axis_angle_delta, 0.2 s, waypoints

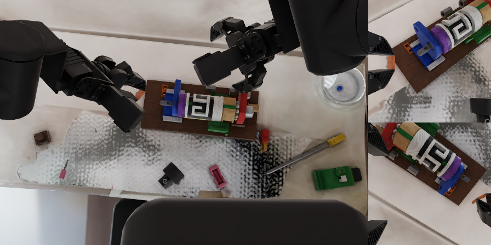R 435 -20 112, 14 26 -96, 82 52 26, 100. L 359 163 76, 15 -32 -93, -75 57 -32, 25. Camera 135 36 855, 21 2 -98, 9 -100 0

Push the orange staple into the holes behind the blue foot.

right position: 0.0 0.0 0.0; rotation: 0.46 0.33 -0.82 0.1; gripper: 10.0
left position: 0.8 -0.6 -0.1; rotation: -0.54 0.58 0.61 9.1; gripper: 0.0
